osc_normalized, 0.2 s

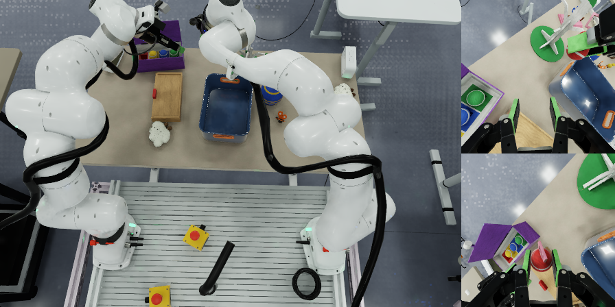R 683 81 222, 38 23 -90, -61 -66 -43, 36. L 670 194 182, 14 -66 -74, -69 -60 40, 51. Camera -184 -23 1149, 39 0 -92, 3 -100 2

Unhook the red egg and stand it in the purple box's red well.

[-0.163, 0.023, 0.241, 0.270, 0.037, -0.049, 0.20, -0.168, -0.128, 0.158, -0.341, -0.006, -0.080, -0.14]
